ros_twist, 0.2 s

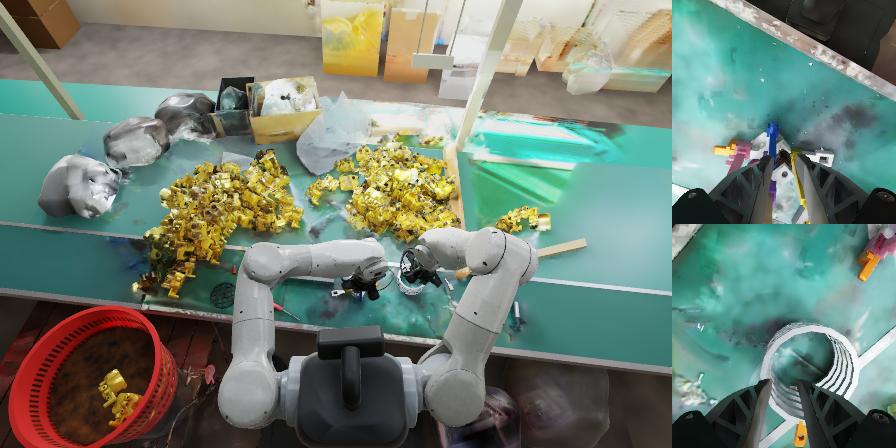R 404 -284 130, 6 -2 -100, 80 60 4, 23. L 368 -71 141, 3 7 -100, -30 95 6, 18. Camera -119 31 1310, 54 -2 -84, -5 -100 -1

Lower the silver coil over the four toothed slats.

right_twist: {linear: {x: -0.007, y: -0.066, z: -0.051}, angular: {x: -0.13, y: -0.07, z: 0.11}}
right_gripper: {position: 0.023}
left_twist: {linear: {x: 0.019, y: 0.100, z: 0.041}, angular: {x: -0.75, y: 0.94, z: 0.81}}
left_gripper: {position: 0.018}
